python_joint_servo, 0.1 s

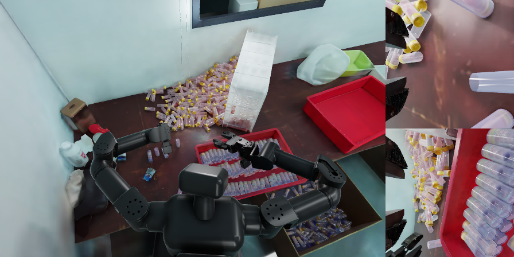R joints -87 -68 96 -127 89 -21 22, 497 -90 173, 64 54 -54, -64 77 1, 46. L joints -91 49 -108 -97 -48 -3 -62, 599 255 70, 58 19 -80, -32 95 -1, 43. Camera -184 32 1234, 57 2 -82, 4 -100 0
right.servo_j([-1.516, -1.190, 1.672, -2.219, 1.548, -0.363, 0.380])
right.gripper.move(0.046)
left.servo_j([-1.585, 0.848, -1.879, -1.695, -0.832, -0.044, -1.076])
left.gripper.move(0.043)

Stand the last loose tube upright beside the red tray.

left.servo_j([-1.588, 0.785, -1.867, -1.590, -0.779, -0.078, -1.073])
left.gripper.move(0.044)
